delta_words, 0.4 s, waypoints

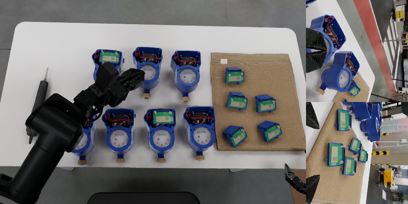R 501 892 123, -48 32 81, 87 3 50, 87. L -15 805 378, 64 45 63, 70 1 -71, 0. Camera 958, 3 94 33, 100 -3 0

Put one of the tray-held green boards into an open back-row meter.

R left 42 down 35 away 85 tipnear 6 cw 3 tipright 3 close 1 L right 0 tipaway 0
